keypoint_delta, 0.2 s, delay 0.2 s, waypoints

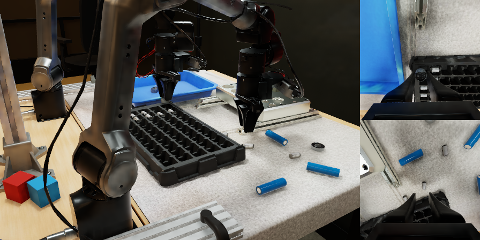R 160 314 695, 3 100 0, 9 0 -100, 30. L -43 312 909, 0 100 1, 50 1 -87, 27. Camera 375, 0 40 92, 100 0 0

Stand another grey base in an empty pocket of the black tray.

R508518495497500501498500501 L501503491499500506505501494
